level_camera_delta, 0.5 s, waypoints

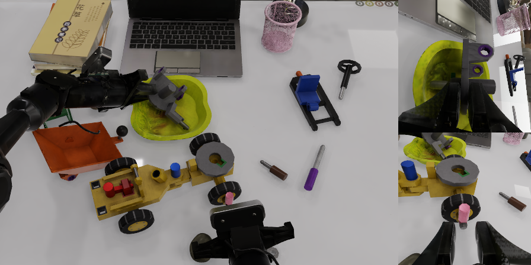R 61 659 278, -12 48 87, 98 -9 18, 20. L -110 664 556, 69 55 47, 65 -75 -8, 8. Camera 726, 0 83 56, 100 0 0

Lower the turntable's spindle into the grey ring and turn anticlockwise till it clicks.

R500500500500500500499 L502493500500500501492
